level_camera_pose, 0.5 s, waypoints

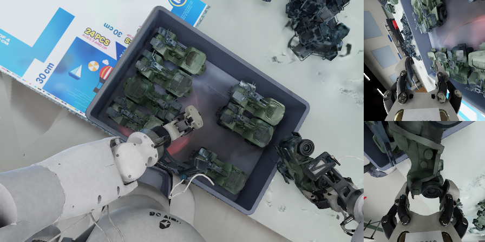R 470 731 -124, -7 99 15, 84 -3 55, 79. L 120 724 52, 68 60 42, -52 80 -29, 55. Camera 956, 14 99 6, 99 -14 0
R617683219493599515584497555079 L530681263568560542448580471055

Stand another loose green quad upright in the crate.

R602679241489597521591501541039 L553678260589525539471596505056
